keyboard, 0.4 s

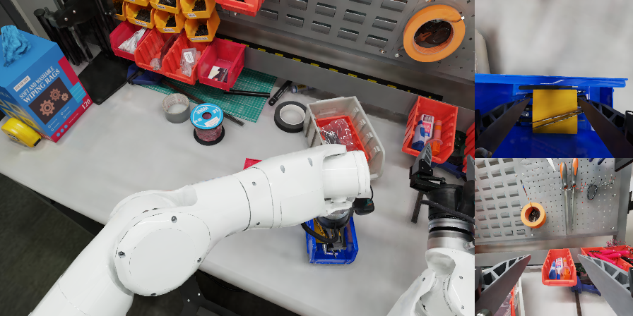R 445 554 333, 30 -3 95, 95 9 -30, 83. L 233 743 244, 24 97 1, 1 0 -100, 83. Camera 772, 0 86 51, 100 0 0

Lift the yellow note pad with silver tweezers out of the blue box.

L> x22
